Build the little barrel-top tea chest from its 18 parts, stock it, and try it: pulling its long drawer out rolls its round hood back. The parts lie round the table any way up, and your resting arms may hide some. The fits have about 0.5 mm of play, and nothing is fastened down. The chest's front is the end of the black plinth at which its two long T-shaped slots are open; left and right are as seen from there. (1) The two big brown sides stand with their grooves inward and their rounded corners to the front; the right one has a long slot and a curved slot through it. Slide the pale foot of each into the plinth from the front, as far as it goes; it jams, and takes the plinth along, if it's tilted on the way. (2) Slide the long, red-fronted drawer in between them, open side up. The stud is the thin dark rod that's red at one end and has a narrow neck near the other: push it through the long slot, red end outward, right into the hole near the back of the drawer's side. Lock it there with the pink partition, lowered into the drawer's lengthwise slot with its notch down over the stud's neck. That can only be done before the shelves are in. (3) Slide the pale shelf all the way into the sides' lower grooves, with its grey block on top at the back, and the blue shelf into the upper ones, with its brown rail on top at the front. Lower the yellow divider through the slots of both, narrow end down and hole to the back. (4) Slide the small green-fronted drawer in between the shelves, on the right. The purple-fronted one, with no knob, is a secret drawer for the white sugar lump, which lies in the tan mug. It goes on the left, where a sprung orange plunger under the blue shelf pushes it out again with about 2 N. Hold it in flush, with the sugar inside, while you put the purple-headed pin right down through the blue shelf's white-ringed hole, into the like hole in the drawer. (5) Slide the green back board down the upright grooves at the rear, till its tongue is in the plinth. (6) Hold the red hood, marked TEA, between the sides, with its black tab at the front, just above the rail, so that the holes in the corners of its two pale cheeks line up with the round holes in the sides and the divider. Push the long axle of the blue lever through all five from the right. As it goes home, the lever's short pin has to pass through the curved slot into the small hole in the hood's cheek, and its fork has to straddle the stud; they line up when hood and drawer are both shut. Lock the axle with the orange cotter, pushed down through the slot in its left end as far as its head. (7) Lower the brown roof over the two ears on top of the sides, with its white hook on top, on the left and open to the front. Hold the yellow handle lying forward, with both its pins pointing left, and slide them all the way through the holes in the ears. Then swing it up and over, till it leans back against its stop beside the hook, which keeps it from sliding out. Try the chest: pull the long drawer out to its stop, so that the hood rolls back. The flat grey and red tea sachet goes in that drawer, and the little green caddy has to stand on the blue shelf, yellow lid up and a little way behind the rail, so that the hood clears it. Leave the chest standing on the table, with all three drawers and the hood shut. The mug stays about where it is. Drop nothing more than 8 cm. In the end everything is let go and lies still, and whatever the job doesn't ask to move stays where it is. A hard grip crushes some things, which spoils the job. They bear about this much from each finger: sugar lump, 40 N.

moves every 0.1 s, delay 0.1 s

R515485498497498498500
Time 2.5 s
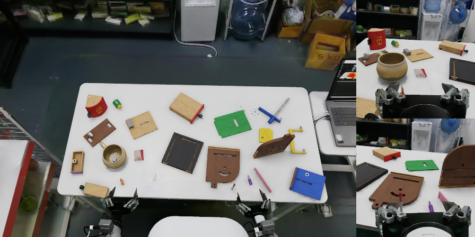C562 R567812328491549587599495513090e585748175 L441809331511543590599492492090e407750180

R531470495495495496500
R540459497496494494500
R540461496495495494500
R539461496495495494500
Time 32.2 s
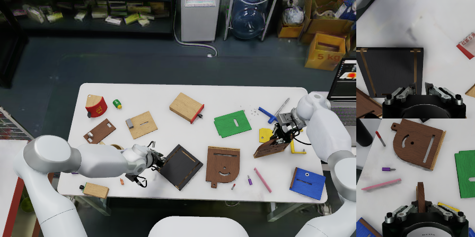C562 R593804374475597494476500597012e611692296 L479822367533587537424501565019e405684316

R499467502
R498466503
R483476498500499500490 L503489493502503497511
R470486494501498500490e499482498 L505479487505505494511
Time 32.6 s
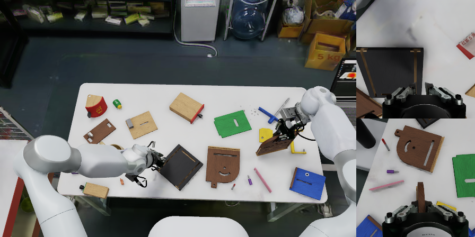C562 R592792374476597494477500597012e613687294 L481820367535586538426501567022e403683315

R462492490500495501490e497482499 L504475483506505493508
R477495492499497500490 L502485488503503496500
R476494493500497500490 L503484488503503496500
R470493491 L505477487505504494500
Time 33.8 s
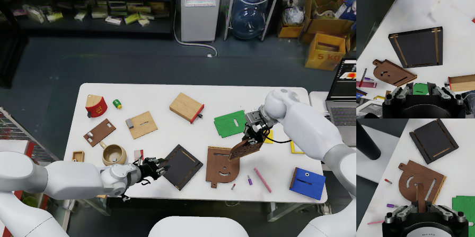C562 R559785365476597491466500594012e608675296 L487796352561565545440502580030e385677299

R462491490500496500490 L504475484506504493500
R475493494 L503484489504503495500
R475493494501497500490 L503485489503503496500
R470493492501497500490 L505478487505504494500
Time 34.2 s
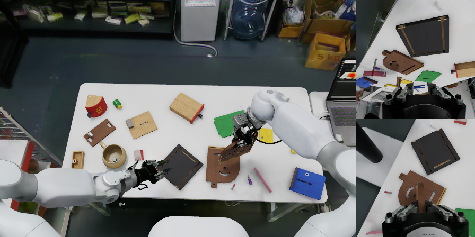C562 R548783362478597490462500593012e605673298 L488788347569557545445501583030e380676294

R461490490500496501490 L506474484506505493500
R475493493 L502485489503503496500
R476493494501497500490 L500495496
R470493492501497500490
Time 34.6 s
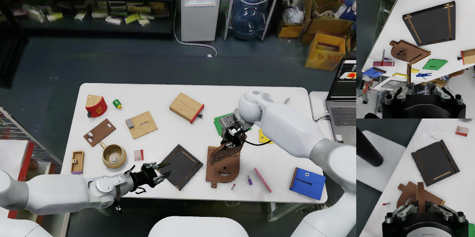C562 R537781360478597490459500591012e602671300 L490781342574550544449500586030e377676289

R462490489500496501490
R476493493
R476493494500497500490
R470493493500497500490
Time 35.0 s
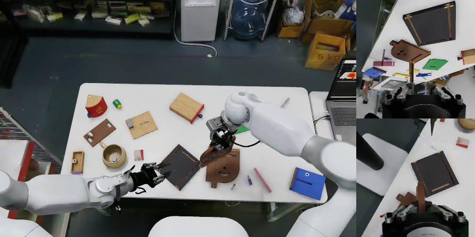C562 R526779357478597489456500590012e598670303 L490781342574550544449500586030e376676289

R464491490501496501490
R476493494
R480494494500498500490
R481495495500498500490
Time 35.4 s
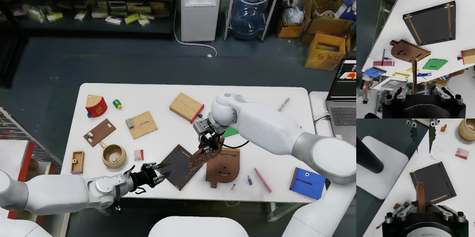C562 R516777354478597488452500588012e593669306 L490781342574550544449500586030e376676289

R481494495
R486495496500498500490
R488496497
R490496498
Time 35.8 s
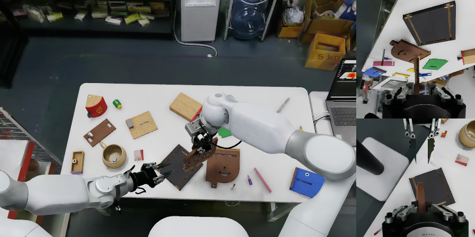C562 R509776352478597487450500587012e589668307 L490781342574550544449500586030e376676289

R491496498
R491497498
R491497498500499500490
R491497498
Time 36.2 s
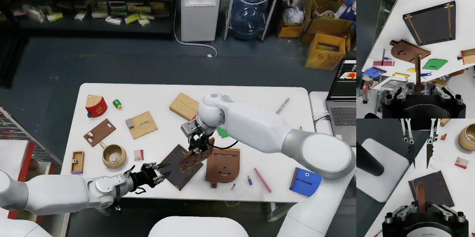C562 R506775352479597487449500586012e587667308 L490781342574550544449500586030e376676289

R494497499
R497498500
R499498500
R499498499
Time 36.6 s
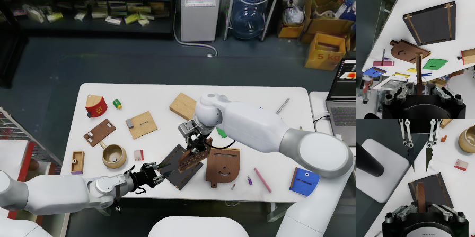C562 R505774351479597487449500586012e586667309 L490781342574550544449500586030e377676290

R499498499
R499498499
R499499500
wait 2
L511507507
L520512512
L517511508
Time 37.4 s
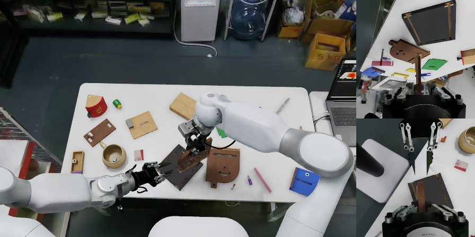C562 R505774351479597487449500586012e586667309 L492783344574550545448500585030e378676292

L514509506
L513509508
L514508507
L511508506500500499500e505512509
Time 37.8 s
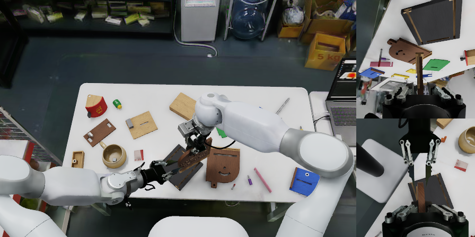C562 R505774351479597487449500586012e586667309 L498787347574550545448500586030e384680300

L509506504e503512506
L507505504
L507504504
L506503503
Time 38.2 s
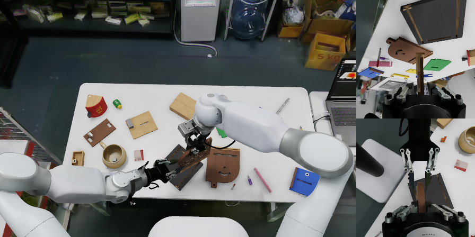C562 R505774351479597487449500586012e586667309 L501788349575549545448501586030e386683302

L505503503
L506504503
L506504503
L504502501
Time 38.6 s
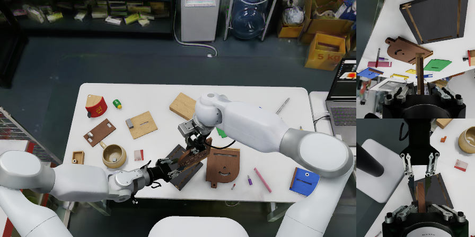C562 R505774351479597487449500586012e586667309 L503790350575550545448501586030e388684304

Le497504498
L501500500500500500471e497504498
L501500500500500500471
L501500500500500500482
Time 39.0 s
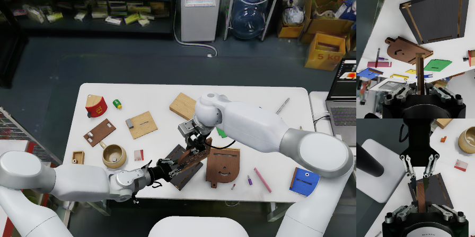C562 R505774351479597487449500586012e586667309 L503790350574550545448501586015e388685304

L501500500500500500489
L501500500500500500489
L501500500500500500489
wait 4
R500500500500500501514
R500500500500499501514
R500500499500499500512
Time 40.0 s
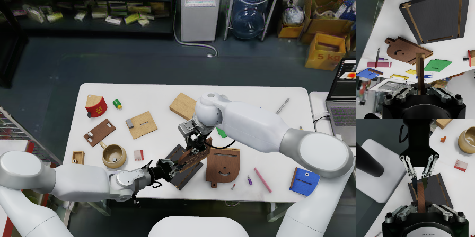C562 R504774351478597487449500586021e586667309 L503790350574550545448501585012e388685304

hold
hold
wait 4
R503489502
R505478504
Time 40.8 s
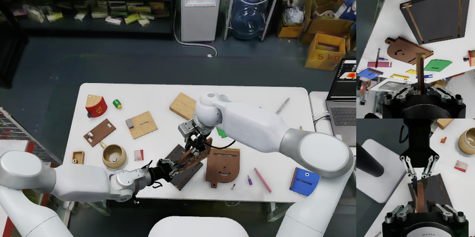C562 R505773351479597486448501585025e587666308 L503790350574550545448501585012e388685304

R505471507
R505470507
R505470506
R505470507
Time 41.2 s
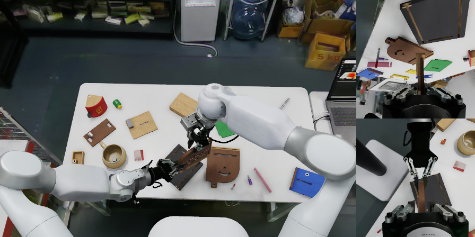C562 R507763352479597486448501585025e588662306 L503790350574550545448501585012e388685304

R503481505
R500493504e499492496
Re498494498
hold
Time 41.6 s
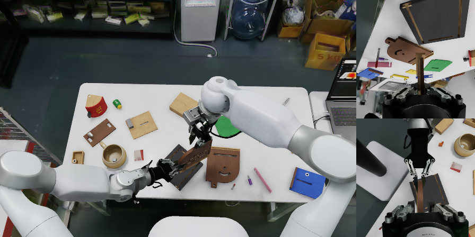C562 R508757353479597487448500585025e588659304 L503790350574550545448501585012e388685304

hold
hold
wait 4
R500488509501500500475 L487502494500499500490
R500476518501499500475 L474503488500498500490
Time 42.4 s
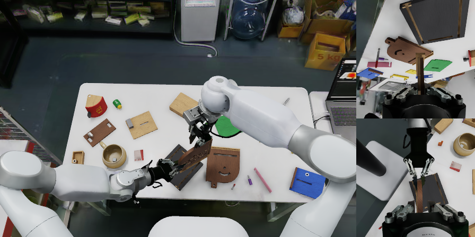C562 R508757354479597487448500586020e587659304 L503790350574549545448501585012e387685303

R500469524502499501485 L467506484499496500490
R499479517 L479504489
R499480516e487487498 L480505489499498500490
R499475519501499501500e481485499 L474504487500497500490
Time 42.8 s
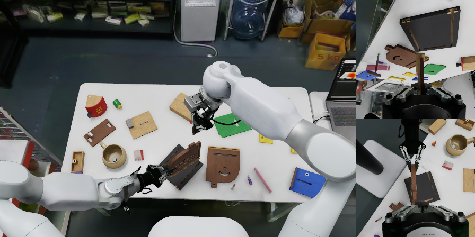C562 R508747362477597487447499585000e583655304 L492791345573549548445501583012e379685295

R502470526503499500500 L467507484499496500490e475506468
R503481518 L479505489e482507475
R500493517504496502500 L479507490500497500490
R498499521506492503500 L474509486500497500490
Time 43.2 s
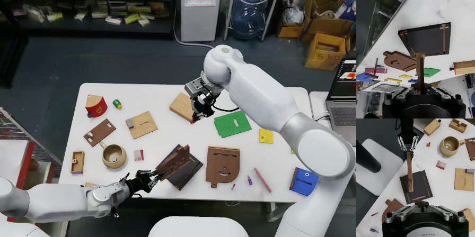C562 R509739369477597491445495584000e579652304 L482793341571549550442501581012e372687286

R498500525507491503500e492500503 L466513483498495501490
R498509520507491504500e495499501 L467514486499495500490
R501517515508492503500 L470516487500495500490e485512469
R502522511508491502500 L468520487499495501490e487514469
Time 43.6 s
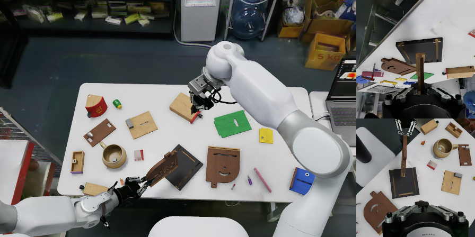C562 R508740379473596498435483574000e577653306 L470797336568549555437501578012e366689276

R500525508507490503500 L470523489499494500490
R500526507506491504500 L473526492500494500490
R501527506506491503500 L474531490499494501490
R500527507507491503500 L477534491499494501490e500518503
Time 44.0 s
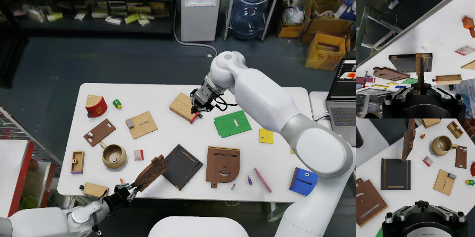C562 R508749384468595506427471562000e581656306 L458805334564548560431500572012e363694270

R499526506507491503500 L481536493499495501490e503522508
R500527506506491503500 L482536495499495500490
R499531508508489504500 L491522496
R500535511510488505500 L497510497
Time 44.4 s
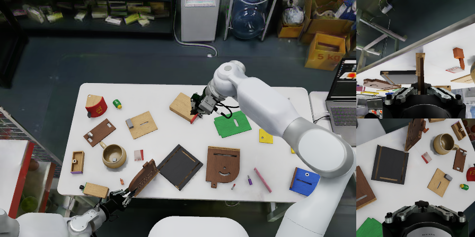C562 R506759389461591514420459544000e584662307 L450819331558549565426501567012e364701273

R502525504505492503500
R501525504505492503500
R497529512510488505500 Le498502494
R501525506505493503500e508524505 Le498503494
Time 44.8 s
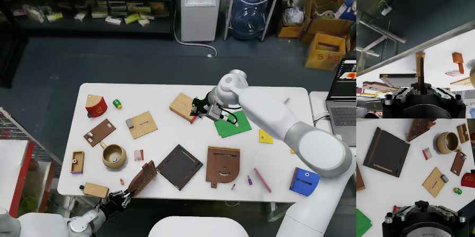C562 R506770393454587519417450524000e587669309 L450819332559549564426501567012e364702274

R500525506505493503500
R496526513510488505500
R500524505505493503500
R500524506505493504500
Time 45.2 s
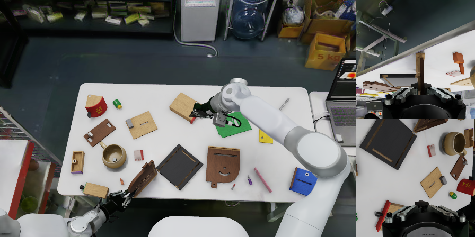C562 R506779396448583521417446511000e589678311 L450819332559549565426501567012e364702273

R497527513510488505500
R502526507505493503500
R500526503505494503500
R497530505508491504500e490517507
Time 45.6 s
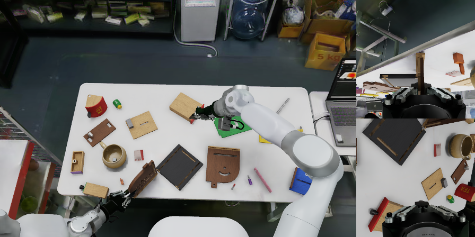C562 R505788400441578523420441494000e589687313 L450819332559549565426501567012e364702273

R499536501506492503500e487517508
R503537497505494501500
R502536493504495501500
R501540488503495501500
